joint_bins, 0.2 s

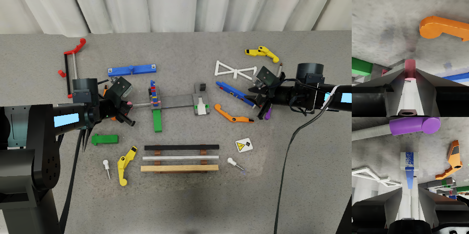R joints -12 139 78 -3 -42 -53, 492 -237 52, 46 59 -66, -78 63 1, 27. L joints -1 141 77 4 29 35, 496 159 31, 43 -48 -76, 71 70 -4, 15. Camera 148 36 761, 37 -4 -93, -9 -100 0

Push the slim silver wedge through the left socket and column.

128 128 128 128 128 128 80 126 128 128 129 127 126 0
